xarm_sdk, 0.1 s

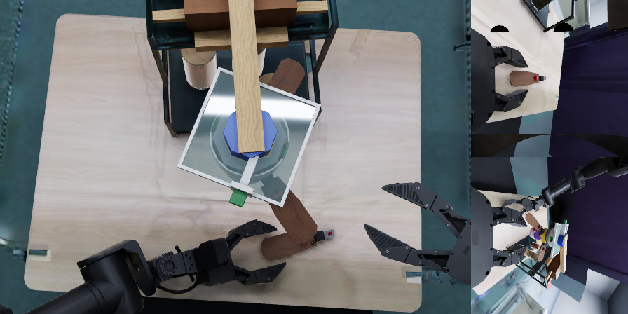R 275 -154 349, 43 78 -46, 90 -37 21, 56. L 228 -24 21, 27 -83 -49, -95 -30 -2, 65. Camera 167 53 1206, 20 1 -98, 6 -100 0
right.set_servo_cartesian([274.9, -153.6, 348.7, 155.4, -59.9, 89.1])
right.set_gripper_position(439)
left.set_servo_cartesian([227.6, -23.6, 21.3, -177.6, -60.5, -74.7])
left.set_gripper_position(509)

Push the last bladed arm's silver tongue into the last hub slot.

right.set_servo_cartesian([274.9, -153.6, 348.7, 155.4, -59.9, 89.2])
right.set_gripper_position(443)
left.set_servo_cartesian([228.4, -28.3, 18.4, -177.7, -60.5, -74.6])
left.set_gripper_position(478)
